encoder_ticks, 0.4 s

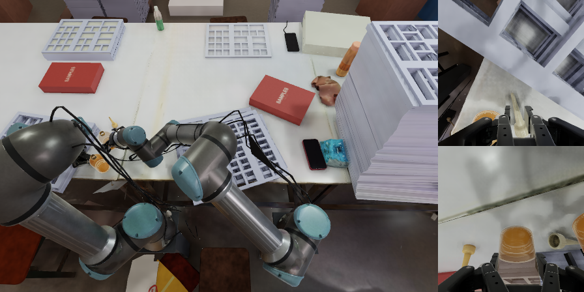R joints 144 -35 75 -179 -81 -8, 401 559 55, 31 70 -64, -91 41 0, 59. L joints 133 -74 118 -128 -109 110, 311 634 37, 15 -31 -94, 91 42 1, 25. Camera -171 19 984, 51 1 -86, 1 -100 -1
3684,1650,2901,7,1128,1957,59,3563,1204,3394,595,808,3295,25

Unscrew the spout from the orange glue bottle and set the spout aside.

3684,1650,2901,7,1128,1957,20,3554,1221,3411,560,808,3285,25
